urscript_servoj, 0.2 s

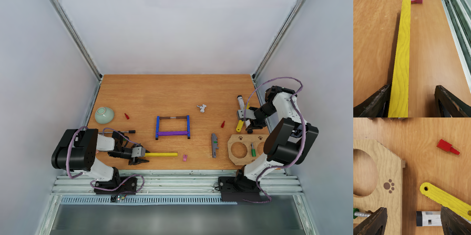R joints -20 97 78 -77 -15 -114, 277 -363 131, -1 29 -96, 100 3 0, 54. L joints 1 91 16 -18 59 92, 141 163 15, -2 -86 -51, -100 0 3, 46. Camera -107 4 858, 51 0 -86, 0 -100 0
servoj([-0.3567, 1.6944, 1.3667, -1.3495, -0.2635, -1.9813]) # right
rq_move(107) # right
servoj([0.0200, 1.5939, 0.2820, -0.3172, 1.0327, 1.6012]) # left
rq_move(128) # left

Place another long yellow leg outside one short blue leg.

servoj([-0.3577, 1.6749, 1.3434, -1.3139, -0.2657, -1.9160]) # right
servoj([0.0194, 1.5367, 0.3104, -0.3710, 1.0438, 1.6010]) # left
